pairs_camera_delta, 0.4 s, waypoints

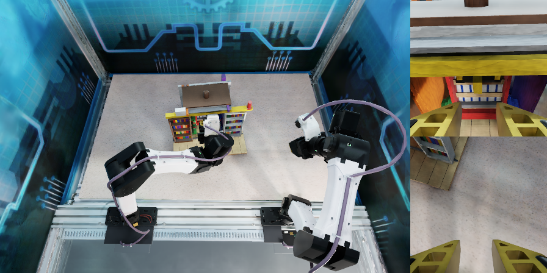R 315 23 768, -22 -6 97, 91 -37 18, 23. L 15 -59 905, -10 -77 63, 99 -9 4, 27. Camera 942, -2 -48 -88

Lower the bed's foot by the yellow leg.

R: position x=+0 y=+0 z=+0 rotation rx=-0.1 ry=+0.0 rz=+0.0 grip=+1 | L: position x=-6 y=-38 z=+30 rotation rx=-8.9 ry=+1.2 rz=+0.1 grip=+1
